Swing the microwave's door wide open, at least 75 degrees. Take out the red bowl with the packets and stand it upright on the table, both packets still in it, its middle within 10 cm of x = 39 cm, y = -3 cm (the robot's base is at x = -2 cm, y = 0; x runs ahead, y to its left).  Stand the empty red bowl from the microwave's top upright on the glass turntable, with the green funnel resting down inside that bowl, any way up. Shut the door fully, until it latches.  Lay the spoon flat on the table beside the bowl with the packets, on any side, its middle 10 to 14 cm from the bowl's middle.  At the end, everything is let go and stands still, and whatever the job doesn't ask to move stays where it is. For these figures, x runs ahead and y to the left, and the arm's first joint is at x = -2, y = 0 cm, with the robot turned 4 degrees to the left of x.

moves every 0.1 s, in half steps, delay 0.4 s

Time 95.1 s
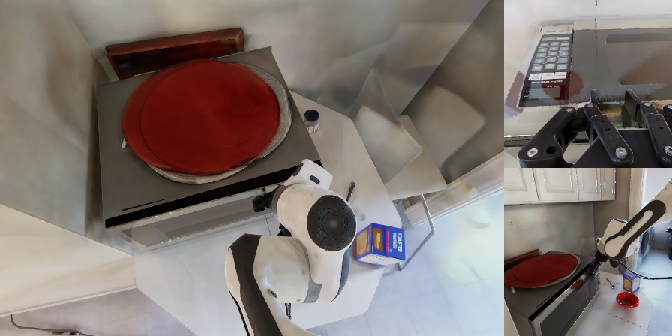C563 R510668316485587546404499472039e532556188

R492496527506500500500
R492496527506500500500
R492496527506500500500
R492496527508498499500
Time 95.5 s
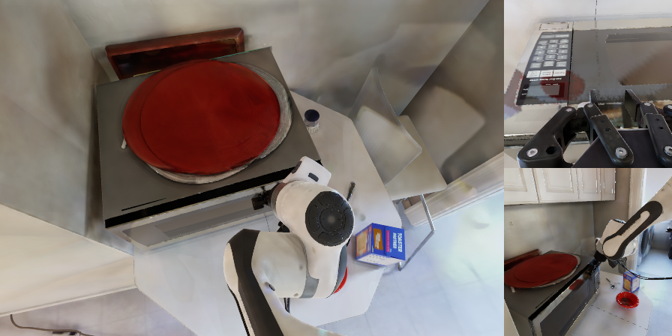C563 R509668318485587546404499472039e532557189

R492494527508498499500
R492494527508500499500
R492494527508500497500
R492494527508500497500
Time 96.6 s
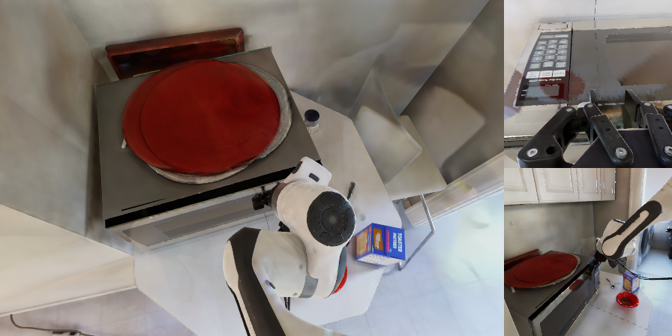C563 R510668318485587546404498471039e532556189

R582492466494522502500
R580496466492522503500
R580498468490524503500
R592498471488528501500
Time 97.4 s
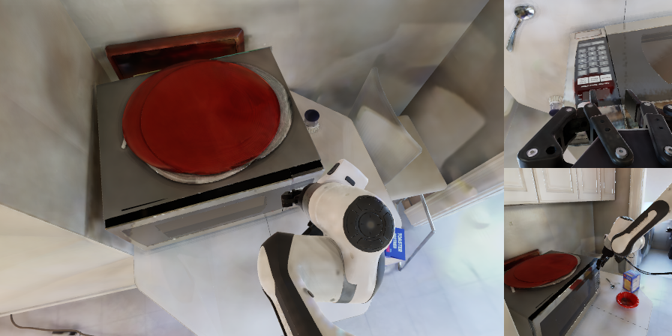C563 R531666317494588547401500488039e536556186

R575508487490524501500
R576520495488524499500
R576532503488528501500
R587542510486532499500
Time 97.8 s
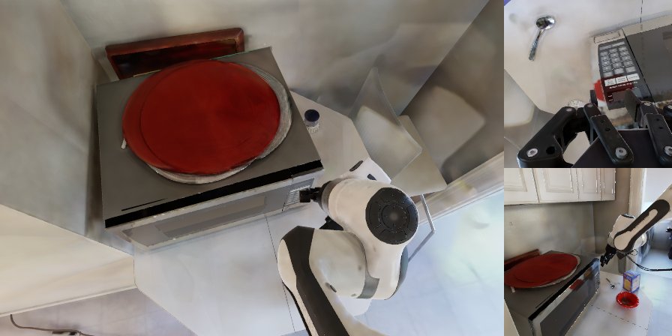C563 R542665317499589545400499499039e537556186

R571538505488526499500
R567546511488526499500
R565554515488528499500
R572564521486534501500
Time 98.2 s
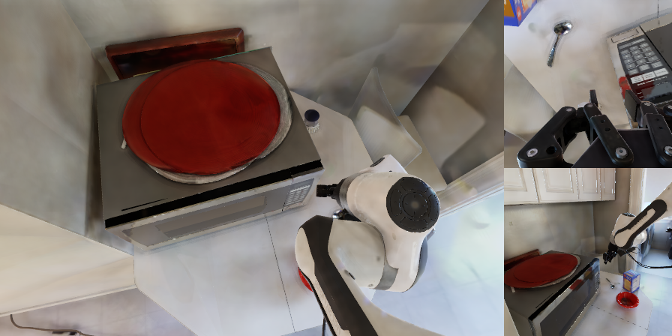C563 R554668319504591541401499512039e537557191

R557552514488528501500
R554560520490528503500
R550566525490528503500
R552574528488532503500
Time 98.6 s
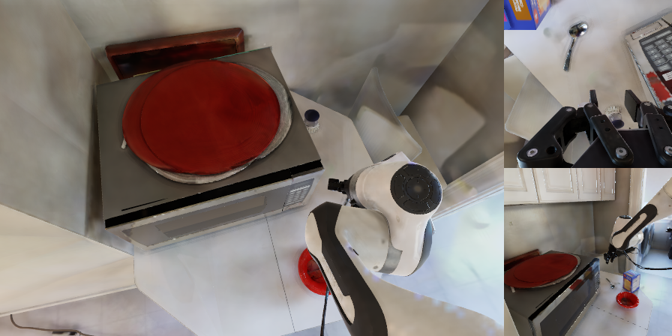C563 R561673322509592538402501521039e536559198

R543560519490526503500
R546566523490526503500e505542566
R548570525490528503500e509546568
R552578528490532503500
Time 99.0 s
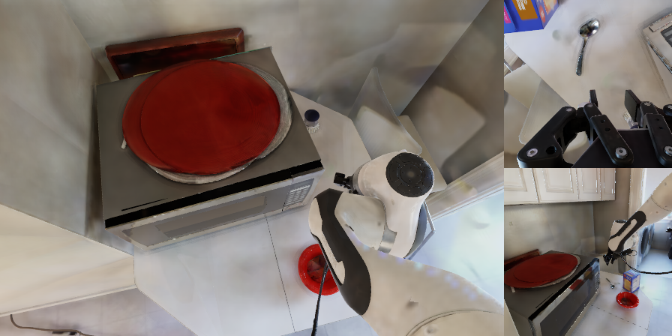C563 R568680327513593533405502531039e534564208

R541560519492526503500
R535570518492522505500
R529578516492522505500
R529582514492522507500
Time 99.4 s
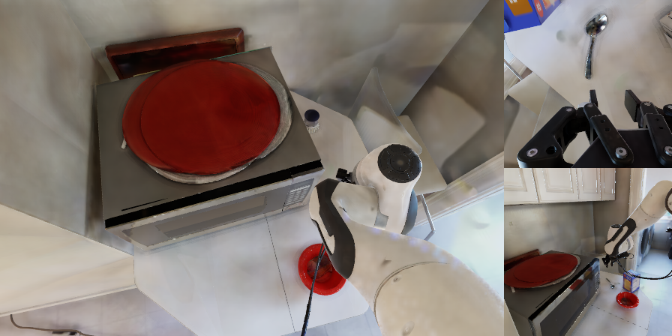C563 R574689332517594529409504541039e533570217

R527568508494520504500
R520564503496516504500
R512556497498512504500
R508548493498510506500
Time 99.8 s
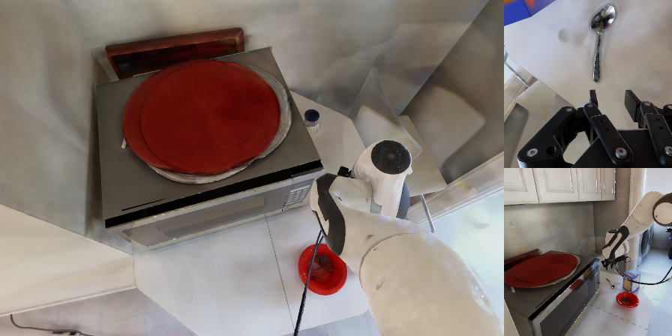C563 R578699336520595525412506547039e533577226

R508542493500510506500
R510534493502510506500
R512528495502508504500
R510524493502508504500
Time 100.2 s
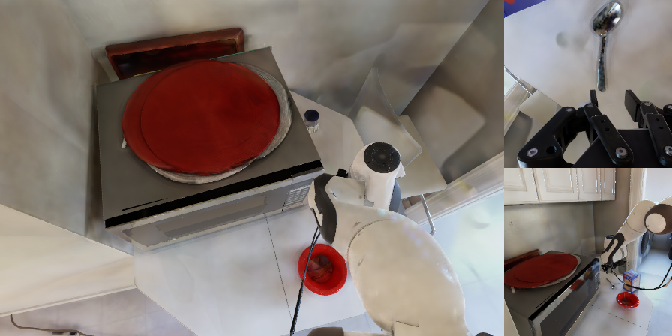C563 R579709337520596521413507549039e533584232

R510522493502508504500
R508522493502508506500
R510522493502508506500
R510516493502508504500
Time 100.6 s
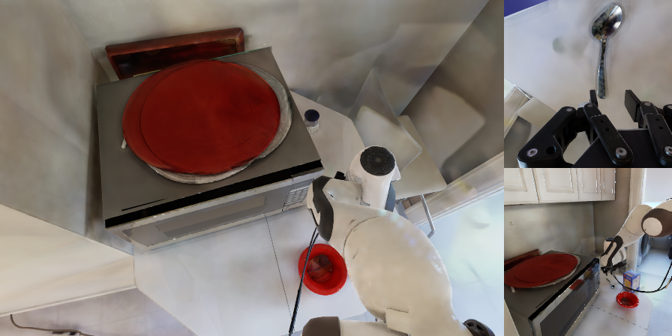C563 R579713337520596521414507550039e533586234

R509510491504508504500
R509504491504508504500
R507502491502508504500
R507502489502508504500
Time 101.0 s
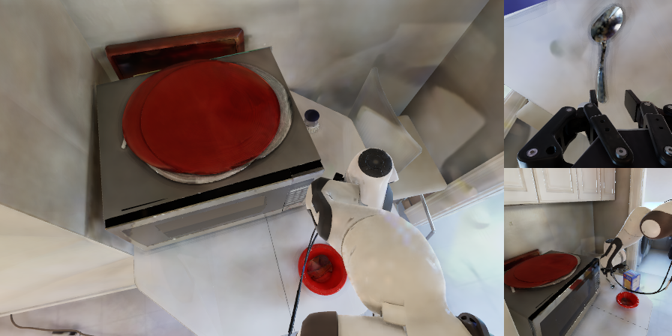C563 R579716338520596521414507550039e534588235

R507502489502508504500
R507502489502508504500
R503500490502504504500
R499500490
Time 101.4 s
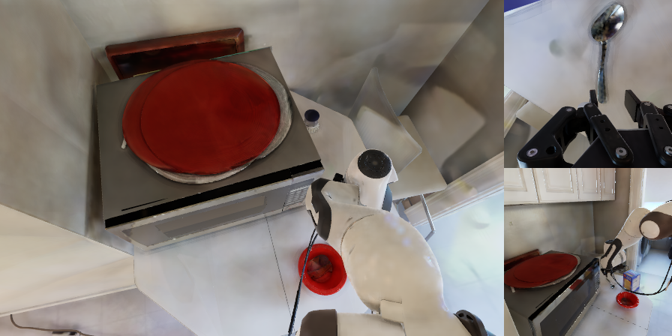C563 R580716338520596521414507550039e534588235

R495498490
R493496492
R494494494
R496492496
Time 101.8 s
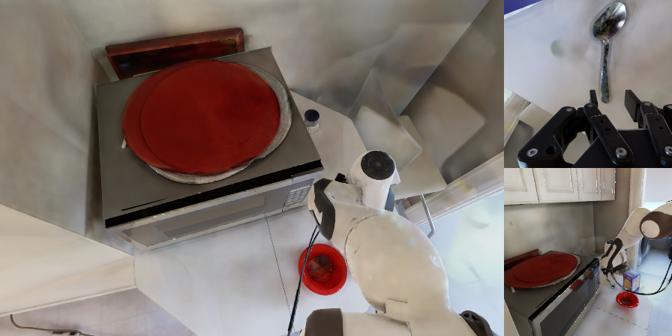C563 R581717338520596522415505553039e535588235

R498492496
R500494496
hold
hold
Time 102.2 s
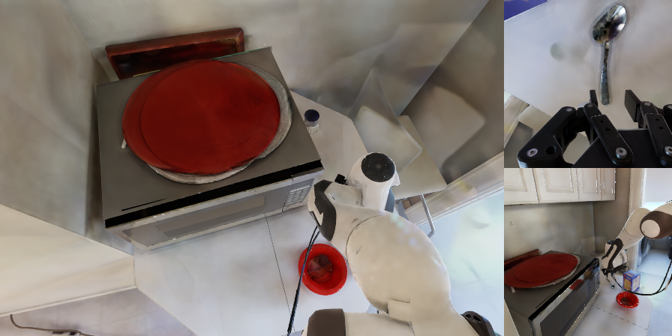C563 R580717337519596522415505553039e535588235

hold
hold
hold
hold
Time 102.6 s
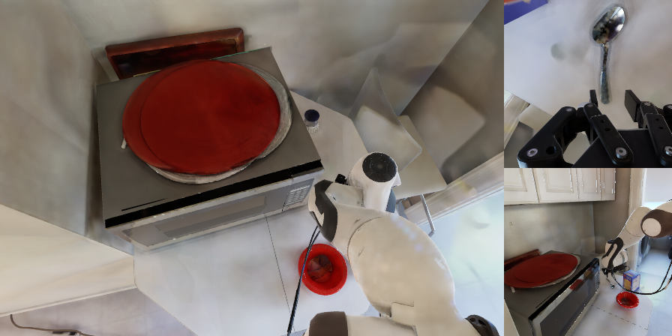C563 R580716336519596522415504553039e535587234

R500526502498498500492
R502546502498496500492
R502560502498496498494
R506556506
R509552509
R511546513
R511542517
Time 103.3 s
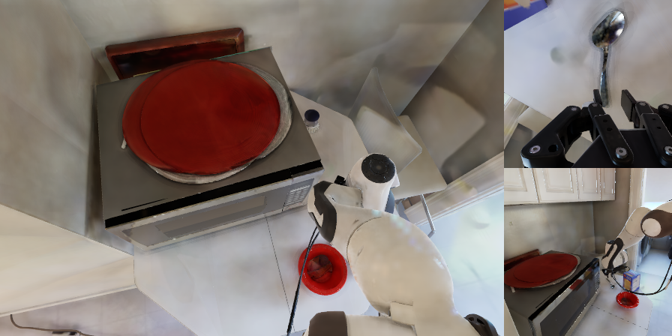C563 R579720335518596521415505552031e535588235

R511538519
R512536521
R510534521504498500500
R510532521
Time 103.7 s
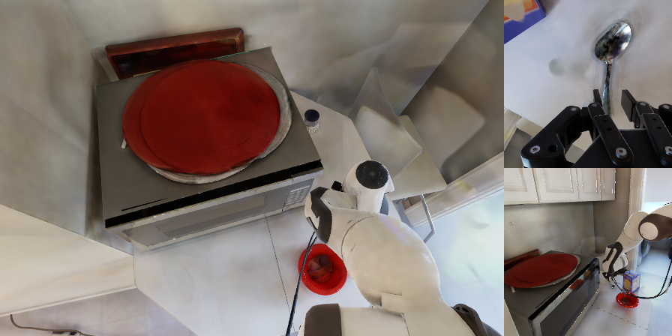C563 R579726334519596520415506552032e535591237

R510532521
R509528519
R509522519
R509518519
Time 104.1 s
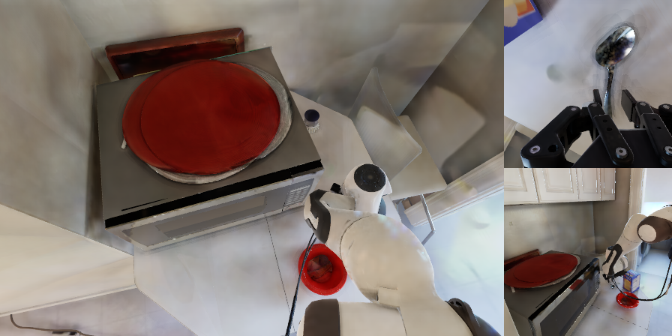C563 R579729334519596521415505552032e536593238

R510514521
R510514521
R509512517
R507510512
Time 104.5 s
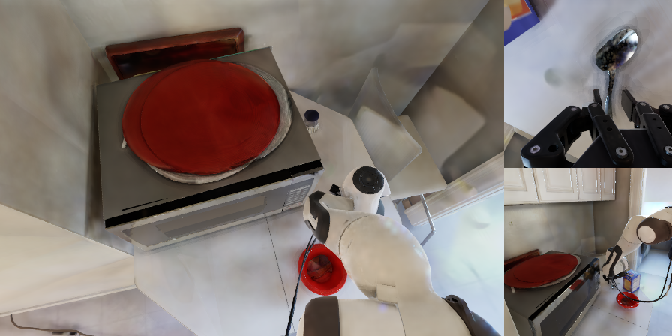C563 R579730334519596521415505552032e536595239

R504506506
hold
hold
R498498498
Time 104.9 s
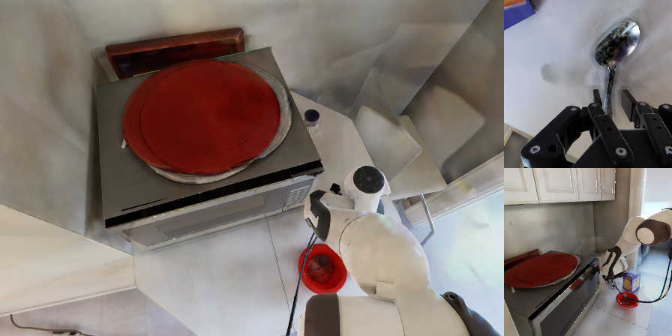C563 R580732336519596522414505551032e537596240

R498498496
R498498496
R498498496
R498498496
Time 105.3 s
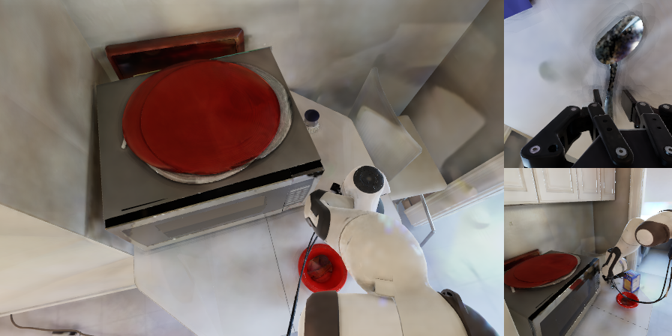C563 R581732337519596522414505551032e537597241

R498498496
R498498496
R498498496
R498498496498500500468
R498498496498500500468
R498498496498500500470
R500498496498500500480
R500498496498500500489
R500498496498500500490
R500498496498500500490
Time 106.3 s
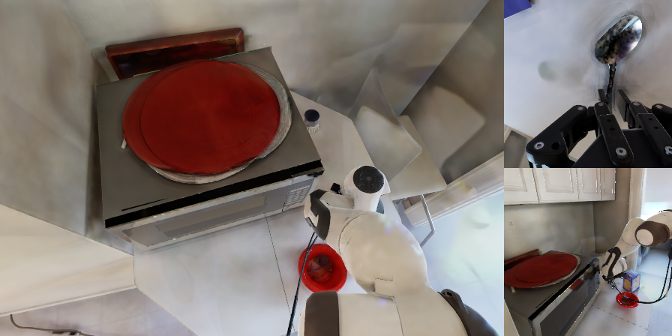C563 R581732337519596522414505551010e537597241

R500498496
R500498496
R500498496
hold
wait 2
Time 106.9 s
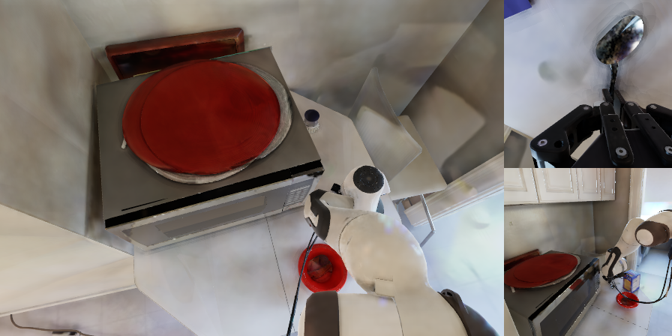C563 R581732337519596522414505551010e537597241

hold
hold
R500460494
R499420488
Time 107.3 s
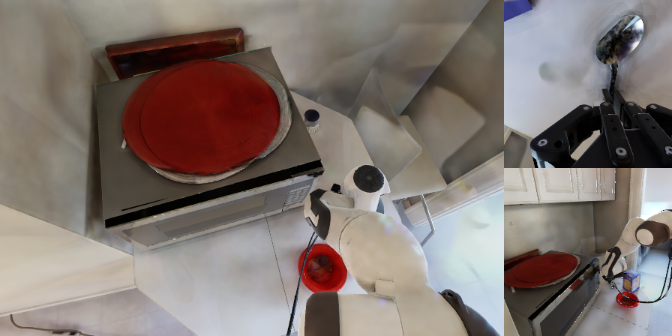C563 R580732337518596522414505551010e537596240

R490380477500498500490
R482354465
R464382440500496502490
R450420421
R441460406
R454484423
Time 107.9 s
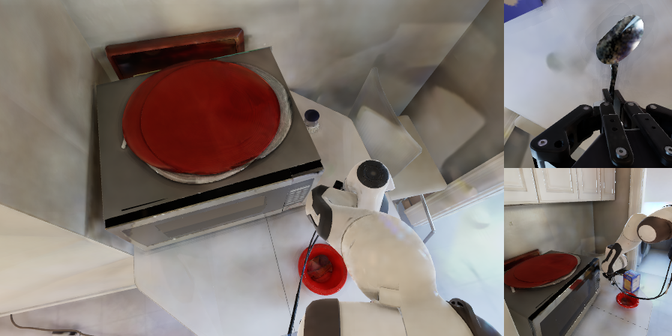C563 R580717335519596522414505551010e535588234

R455492429502498498490
R457494435
R453492431506500496490
R460490447508502497490
